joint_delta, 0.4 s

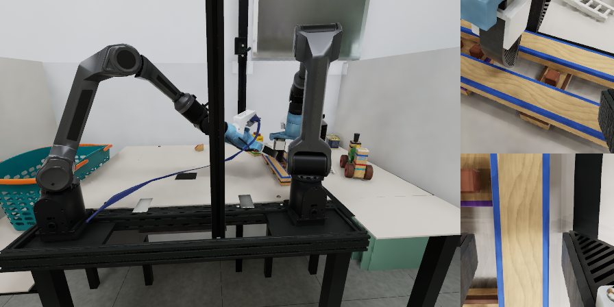R joints -15 93 -51 6 42 -19, 303 -350 34, 20 1 -98, -1 -100 -1, 51. L joints -67 117 -69 5 -15 -4, 241 -237 90, 36 -81 -47, -92 -40 0, 95. Camera -494 -54 318, 95 -8 -31, -9 -100 0

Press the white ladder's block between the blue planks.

R500481479494540512502 L500500500500500500501
